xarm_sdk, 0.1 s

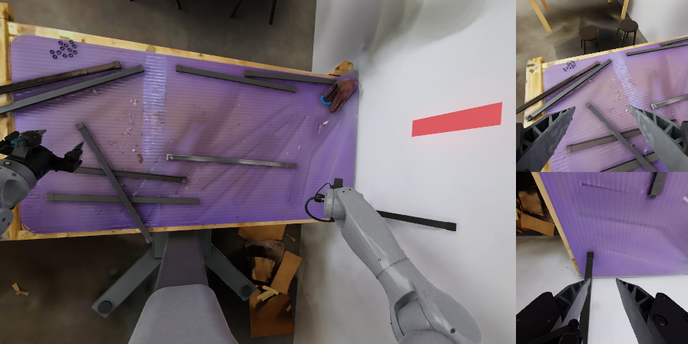R 217 -528 154, -1 -47 -88, 100 -6 2, 39. L 367 292 236, 56 -16 -81, -27 -96 1, 83. Camera 308 4 967, -1 -28 -96, 3 -96 28
right.set_servo_cartesian([217.4, -528.2, 154.4, 178.4, 28.1, 85.7])
right.set_gripper_position(401)
left.set_servo_cartesian([366.5, 291.9, 235.6, 179.4, -35.9, -15.2])
left.set_gripper_position(850)

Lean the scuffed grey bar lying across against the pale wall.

right.set_servo_cartesian([262.3, -413.9, 87.6, 177.3, 14.1, 85.9])
right.set_gripper_position(404)
